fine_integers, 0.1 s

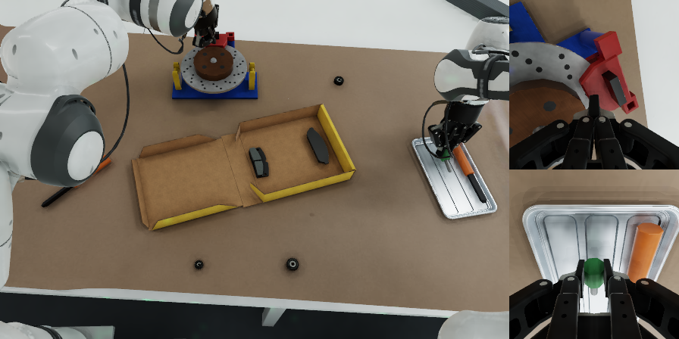R 524 -504 33, -30 -6 -95, 22 -98 0, 22. L 795 133 120, 33 -11 -94, 89 -30 35, 0. Camera -9 7 837, 49 -1 -87, 4 -100 4
52449,-50379,3286,30536,3336,-4877,2220,79477,13287,12028,23056,16520,3014,0

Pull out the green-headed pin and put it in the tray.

52948,-50487,2611,30544,3334,-4818,3632,81011,13059,11138,22952,16466,3127,5
